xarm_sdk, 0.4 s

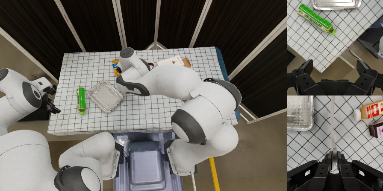R 425 37 194, 3 -3 -100, 72 -69 4, 9. L 248 470 315, 1 -2 -100, -73 -69 1, 85. Camera -46 -17 1076, 40 -1 -92, -5 -100 -2
right.set_servo_cartesian([425.5, 37.2, 194.3, 177.6, 0.0, 46.0])
right.set_gripper_position(90)
left.set_servo_cartesian([248.3, 469.8, 314.9, 179.6, -1.0, -46.7])
left.set_gripper_position(849)

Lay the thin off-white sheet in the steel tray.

right.set_servo_cartesian([479.8, 156.3, 167.2, 179.5, -0.5, 47.2])
right.set_gripper_position(0)
